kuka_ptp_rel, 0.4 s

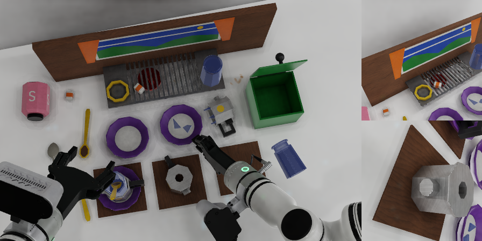R joints 45 106 6 80 -19 -47 -165, 386 -24 34, 65 34 -68, 60 33 73, 14. L joints 10 -103 -84 -128 137 -65 14, 349 176 188, 63 -39 -67, -52 -86 0, 62. Camera 174 51 929, 29 -5 -96, -16 -99 0

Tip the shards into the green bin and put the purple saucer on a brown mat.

R: PTP_REL {A1 0.97, A2 3.35, A3 0.76, A4 -8.18, A5 -0.60, A6 4.66, A7 1.35}
R: GRIP(11.5)
